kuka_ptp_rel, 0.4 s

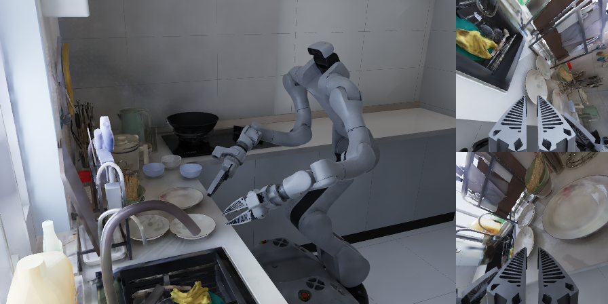R joints -57 23 -16 -112 51 -46 -40, 575 137 100, 71 45 -54, -15 -65 -74, 29. L joints 43 45 -22 -77 -91 77 3, 579 374 102, 63 -52 -58, 15 -65 74, 28. Base. Camera 999 1606 837, -30 -89 -34, -95 32 0

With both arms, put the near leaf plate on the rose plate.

R: GRIP(28.2)
L: GRIP(28.1)
SET_base({forward 18.8, left 5.9, turn_left 0.00})
